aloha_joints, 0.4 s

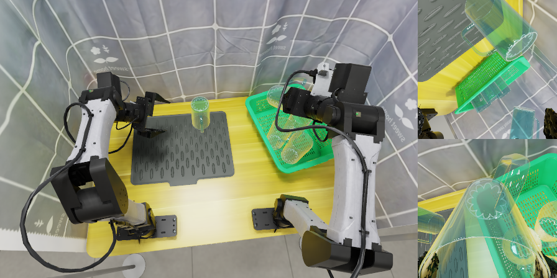R joints -13 61 77 -63 -15 6, 276 -246 317, 71 11 -70, -12 -96 -27, 74. L joints 8 88 73 -61 49 -60, 320 146 212, 25 -73 -64, 79 -23 57, 93. Camera -93 28 839, 45 -3 -89, -7 -100 0
[0.140, 1.535, 1.278, -1.073, 0.855, -1.050, 0.99, -0.226, 1.062, 1.346, -1.096, -0.266, 0.106, 0.79]

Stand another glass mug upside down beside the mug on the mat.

[0.232, 1.608, 1.295, -1.281, 1.090, -1.108, 1.00, 0.024, 1.174, 1.224, -0.747, -0.615, -0.430, 0.63]
